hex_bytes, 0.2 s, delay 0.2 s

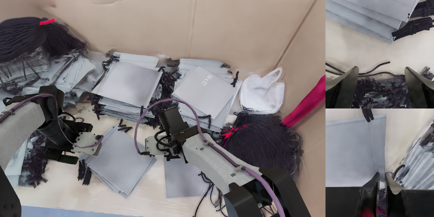R 88 689 270, 0 95 32, -6 -32 94, 9. L -306 652 250, 14 99 -5, -22 -2 -98, 77. Camera 705, 0 85 53, 100 0 0

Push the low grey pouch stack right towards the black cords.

7FE8157B17F8803801FFF8008008008008008001B5
